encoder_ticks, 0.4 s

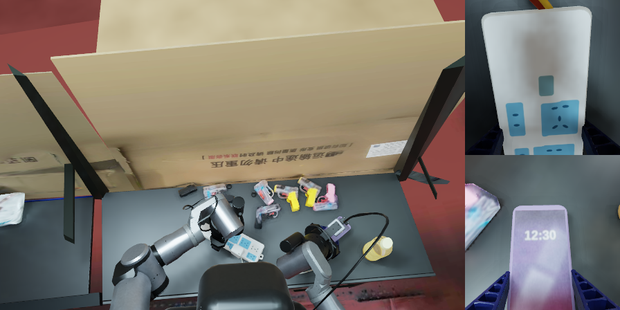R joints 0 -21 21 -115 26 89 -10, 317 -354 45, 42 -58 -70, -82 -58 -1, 56. L joints -54 15 -53 -76 43 90 -28, 342 12 17, 3 5 -100, 84 -54 0, 68. Camera 55 -11 1365, 41 -2 -91, -6 -100 -1
2053,1812,2290,735,2349,3060,1932,56,1435,2217,1445,1185,2532,3077,1726,68

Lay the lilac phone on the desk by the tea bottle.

2065,1824,2307,802,2369,3003,1975,21,1436,2216,1445,1185,2532,3077,1726,27
